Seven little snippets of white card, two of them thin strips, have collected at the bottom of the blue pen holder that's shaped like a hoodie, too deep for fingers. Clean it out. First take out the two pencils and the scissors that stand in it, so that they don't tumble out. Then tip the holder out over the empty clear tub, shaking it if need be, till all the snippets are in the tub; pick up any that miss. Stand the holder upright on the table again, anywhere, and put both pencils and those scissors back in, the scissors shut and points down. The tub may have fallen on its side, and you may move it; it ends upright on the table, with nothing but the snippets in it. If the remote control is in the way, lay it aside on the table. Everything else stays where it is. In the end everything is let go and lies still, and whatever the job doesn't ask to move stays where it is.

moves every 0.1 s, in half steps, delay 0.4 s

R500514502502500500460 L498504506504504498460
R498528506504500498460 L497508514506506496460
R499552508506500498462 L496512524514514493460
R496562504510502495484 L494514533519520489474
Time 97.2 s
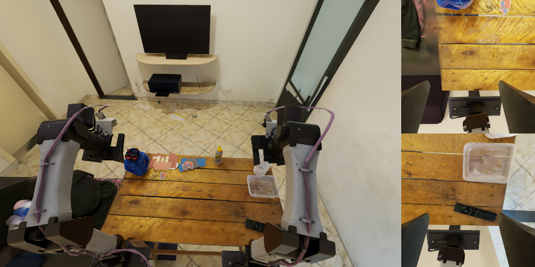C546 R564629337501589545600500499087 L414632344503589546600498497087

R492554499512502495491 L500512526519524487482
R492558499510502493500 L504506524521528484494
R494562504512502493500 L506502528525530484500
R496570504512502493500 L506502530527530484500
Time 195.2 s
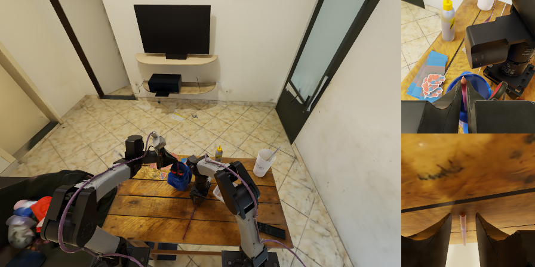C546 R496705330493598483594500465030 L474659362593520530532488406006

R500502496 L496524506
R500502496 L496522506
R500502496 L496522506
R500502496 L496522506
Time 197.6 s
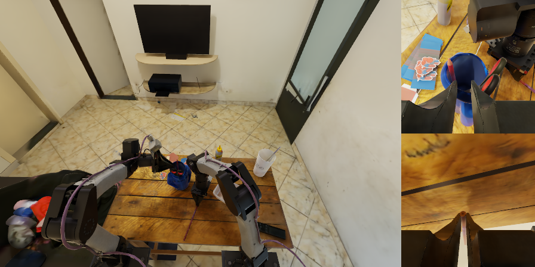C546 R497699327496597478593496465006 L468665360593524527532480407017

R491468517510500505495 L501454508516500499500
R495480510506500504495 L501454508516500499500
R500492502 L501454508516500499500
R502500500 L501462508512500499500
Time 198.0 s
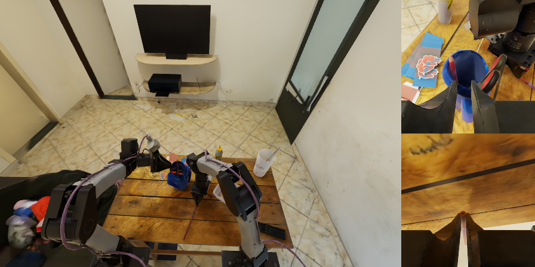C546 R497697328494598480594498465006 L467664360593523527532481407017

L500478506508500499500
L500494502
hold
hold
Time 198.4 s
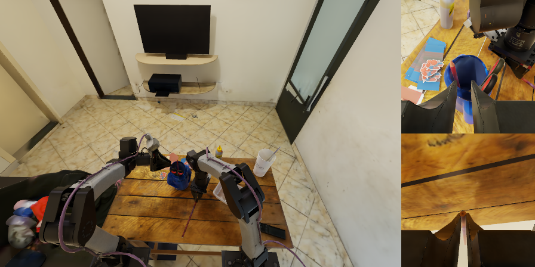C546 R496694329493598483594501465006 L467659361593521528532486406017

hold
R498492506504496502495 L490498497498496500500
R497484510508494503495 L480494496498492500500
R492464523519486507495 L453488491498480500500
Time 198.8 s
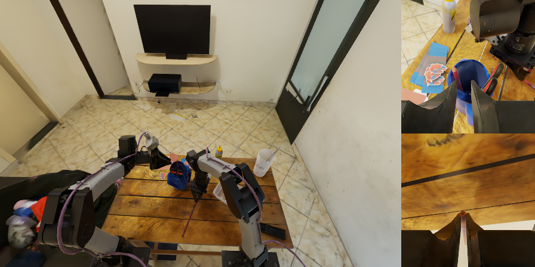C546 R496694329493598483594501465006 L467658361593521529532488406017

R488446533527478510495 L433490485496472500500
R492454529525480506495 L446504482490476499500
R492452529527478506495 L445514482486474499540
R494454529528476504495 L436520481484470499540
R494458527526478504495 L439520483484470499540
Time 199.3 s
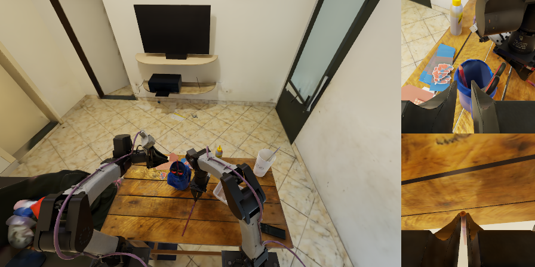C546 R495690332489599488595507468006 L460653361591519537539493408017

R492450533531476506495 L435512483488468499531
R491446539533474506495 L431514483486466499523
R491452535531476506495 L435520485484470499508
R487444539533474508495 L435516487486468499500
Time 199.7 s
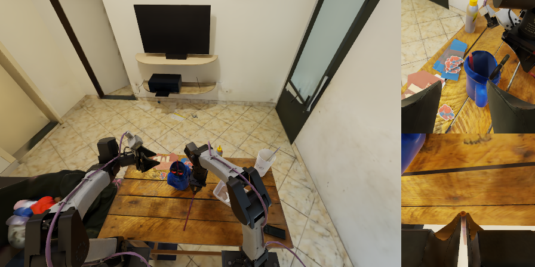C546 R493681336485599501597515480006 L449649359584517551552493415071

R485438543537472507495 L427516487486466499500
R489452535531478506495 L445518488488474499500
R489446537533476506495 L461522491488480497500
R487440541535472507495 L471524494488484497500
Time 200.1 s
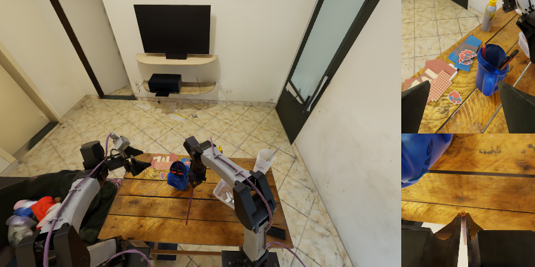C546 R492674340480597511597521491006 L439646357577518561563492423086

R484426551543468509495 L478528496488486497500
R486418551545466511495 L488530497488490497500
R486416549545466511495 L494532496488494497500
R484418549543466511495 L496532498488494497500
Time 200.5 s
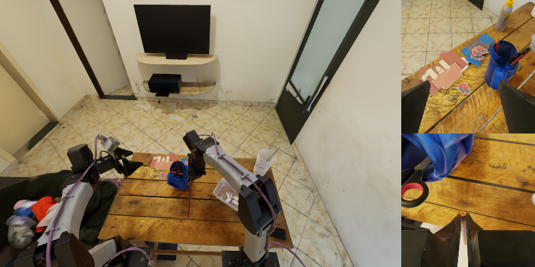C546 R490666345473593523596526506006 L431644356569518570572492431086

R486420549543466511495 L496532498488494497500
R488420549543466511495 L498532498488494497500
R490418549543466511495 L498528498490496497500
R487414547543466513495 L498520498492498499500
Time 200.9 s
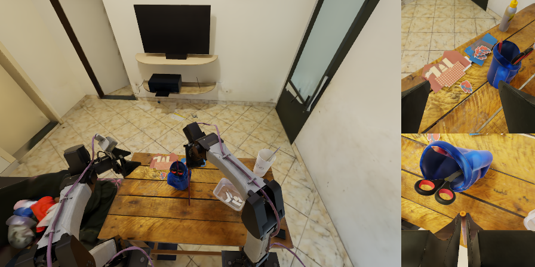C546 R487653352462584539592529528006 L430643356568518571573492432086

R486414547543466513495 L500512500
R485414545541466513495 L500508502
R483418541543466513495 L500506502
R479426538543464513495 L500504502
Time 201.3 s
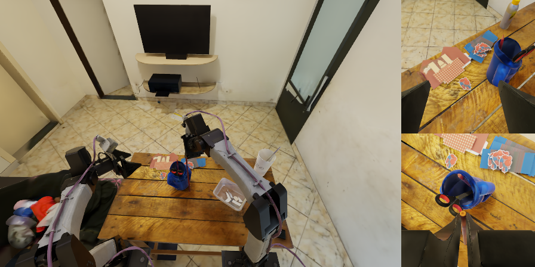C546 R484642360449571549584527548006 L430646355567520572574488434086

R467452515539464509495
R458464495539466509495
R467486486527474506495
R474506474516480503495
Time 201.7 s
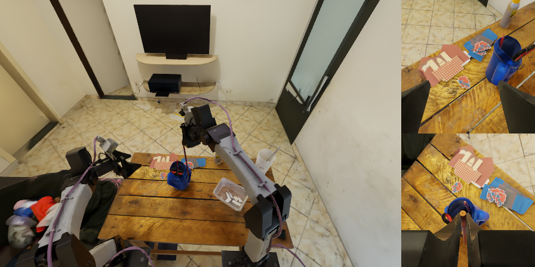C546 R482628367436554554573520565006 L429647355566521572575487435086

R468516470512482501495
R466518470512482501495
R470518474510484501495
R476516478508488501495
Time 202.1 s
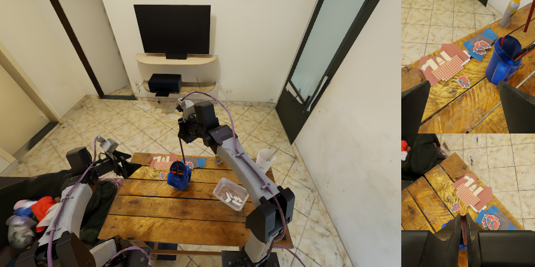C546 R478622368427540555563511576006 L429648356567521572575487435086

R481516481506490500495
R483514481506490500495
R483514483506490500495
R481514481508490501495
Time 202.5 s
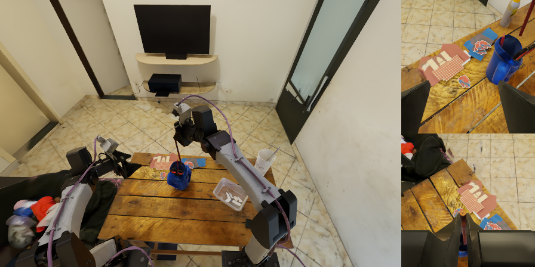C546 R474622365422535553558507581006 L429648356567521572574488434086

R483516483506492502495
R487518487502494500495
R491518491
R493516492
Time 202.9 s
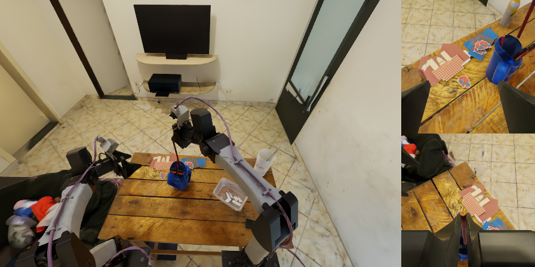C546 R472622363420531551555504583006 L429648356567521571574488434086

R494516494
R494516494
R496512494
R496508496
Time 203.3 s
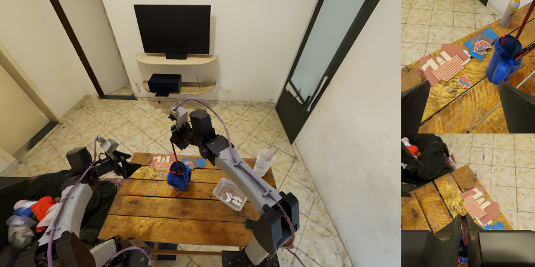C546 R471622362420531551555504584006 L429648356567521571574488434086

hold
hold
hold
hold
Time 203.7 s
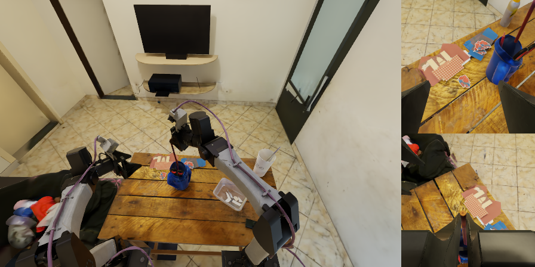C546 R470624362419531550553504584006 L429648356567521571574488434086

R502508500
R502516500
R506538502
R508554503
R510574503
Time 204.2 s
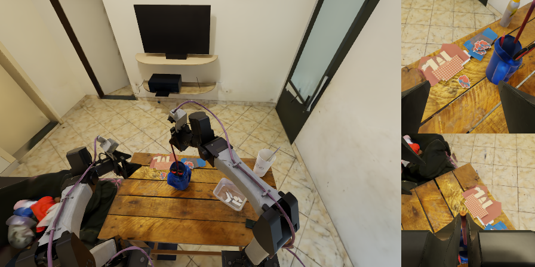C546 R470624361419531550553503585006 L429648356567521571574487434086

R515584507
R514564505
R514564505
R517564511
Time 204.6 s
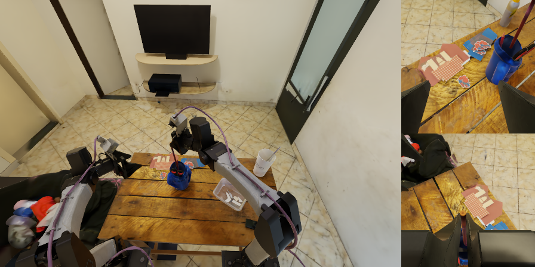C546 R470632361418530549552503585006 L429648356567521571574487434086

R521564510
R523568512496502496495
R519560517
R517560515
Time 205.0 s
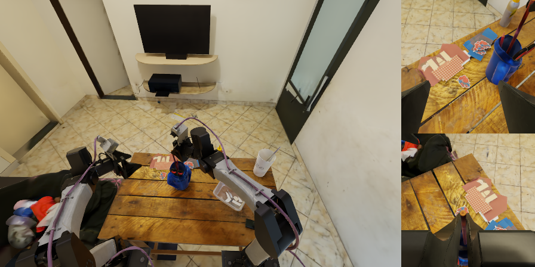C546 R470643360417529548551503586006 L429648356567521571574488434086

R515558515494504496495
R515560517494504494495
R513558517494504494495
R513558517492504495495
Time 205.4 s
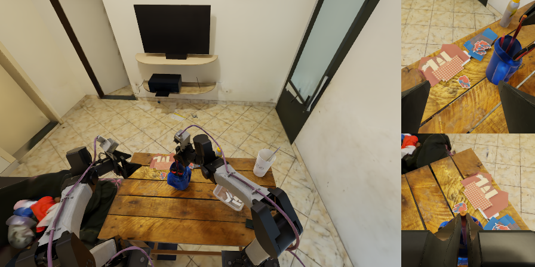C546 R472650360417528548551502586006 L429647356567521571574488434086

R513556517492504495495
R513552519492504497495
R513546517494504496495
R513548517492504497495
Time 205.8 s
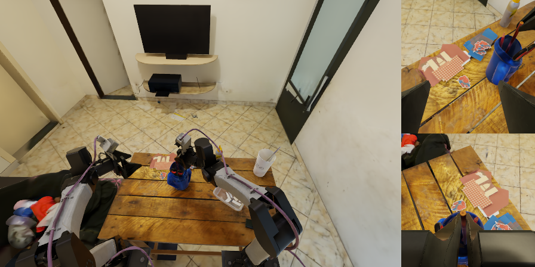C546 R473654360417529548551501586006 L429647356567521571574488434086

R513550515492504495495
R513546517492504495495
R511542515492504495495
R511534517494504496495
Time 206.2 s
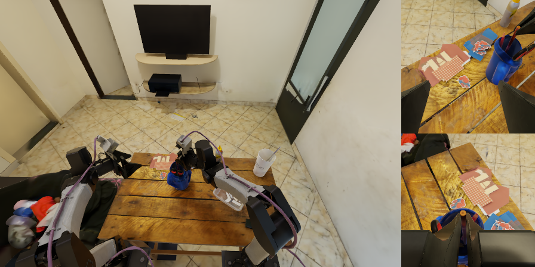C546 R473657360417528548550501586006 L429647356567521571574488434086

R511532517494504496495
R511534515492504497495
R511534515492504497495
R509528513494504496495
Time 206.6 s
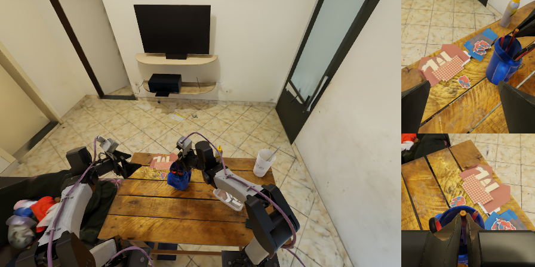C546 R473658360417529548550502586006 L429647356567521571574488434086

R504514506
R502504502
hold
hold
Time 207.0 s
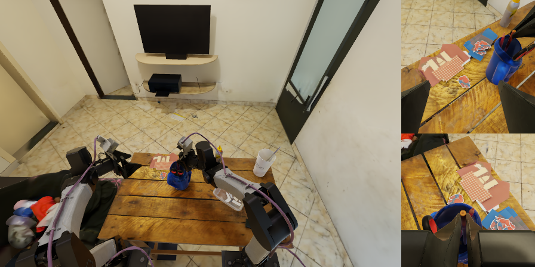C546 R474662362418531548552503586006 L429647356567521571574488434086

R502500502500502500514
R500502502500502500513
R502500500500502500510
R504498500
R516488493
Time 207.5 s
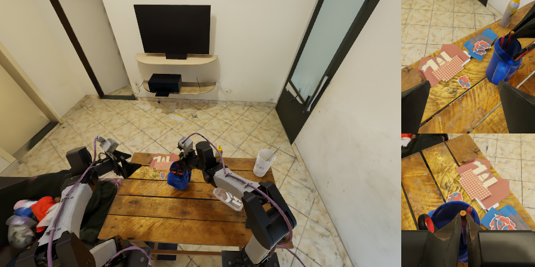C546 R474662362418531548552503586007 L429647356567521571574488434086

R527476486
R546458476500506500500
R560434467506508504500
R544430473510506505500
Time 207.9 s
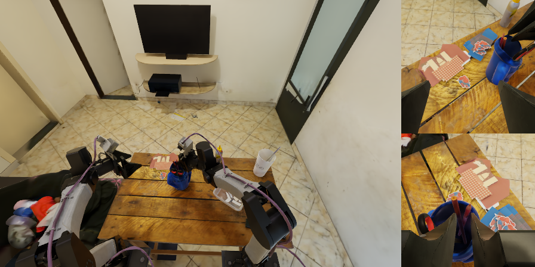C546 R475663362418532548552503585018 L429647356567521571574488434086

R548440474508512505500
R558456470504518502500
R562464473502520502500
R566452477504522504540
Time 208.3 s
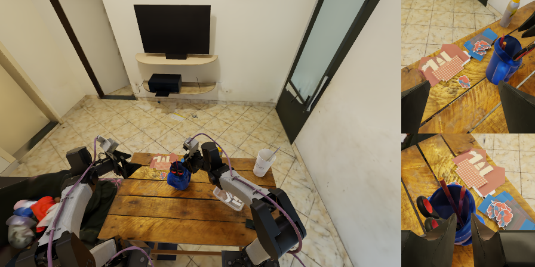C546 R483658359421533552556504583018 L429647356567521571574488434086

R568454477504524504540
R564460477502524502540
R557460480504522502530
R549466484502520502522
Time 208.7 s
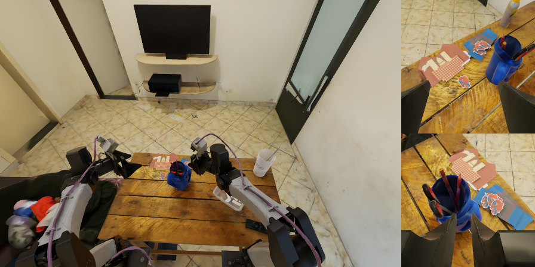C546 R493653354426533559563504577046 L429647356567521571574488434086

R543474487502518502507
R537478489502516502500
R531480488502512502500
R525482488502510502500
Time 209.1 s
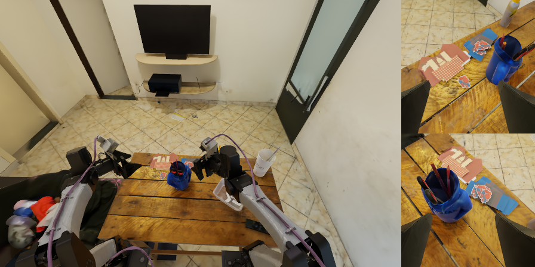C546 R501649351432533566570503571086 L429647356567521571574488434086

R521482490502510502500
R519484491502508502500
R521484490502510502500
R521484488502508502500
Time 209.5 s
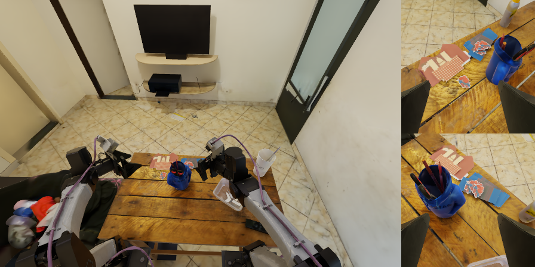C546 R506647350436532570574503567086 L429647356567521571574488434086

R517484491502508502500
R512486493502506502500
R508490493
R506490494
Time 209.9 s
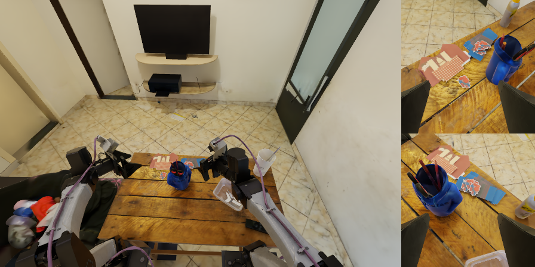C546 R508647349438532572576503565086 L429647356567521571574488434086

R506490494
R504492496
R502496498
hold
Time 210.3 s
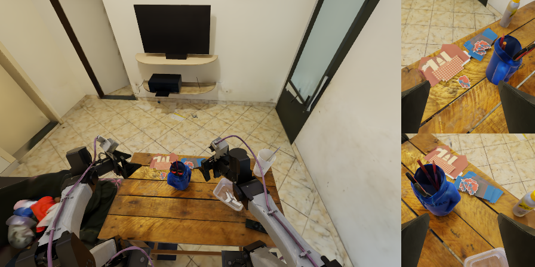C546 R509646349439532573577503563086 L429647356567521571574488434086

hold
hold
hold
hold
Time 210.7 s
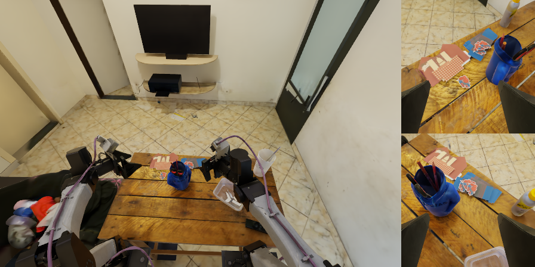C546 R510645348440531574578503562086 L429647356567521571574488434086

hold
hold
hold
hold
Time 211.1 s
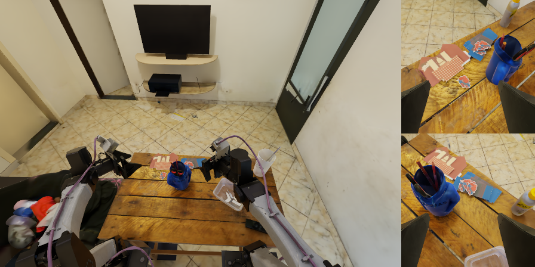C546 R510645348440531574578503562086 L429647356567521571574488434086

hold
hold
hold
hold
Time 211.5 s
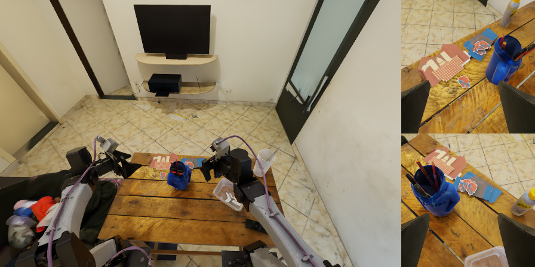C546 R510645348440531574578503562086 L429647356567521571574488434086

hold
hold
hold
hold
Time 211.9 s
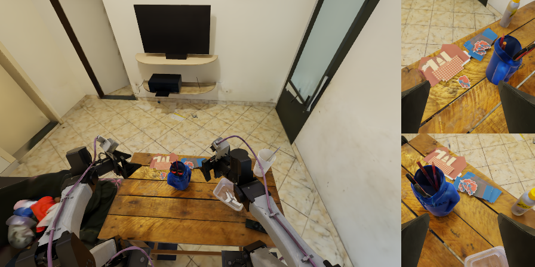C546 R510645348440531574578503562086 L429647356567521571574488434086

done
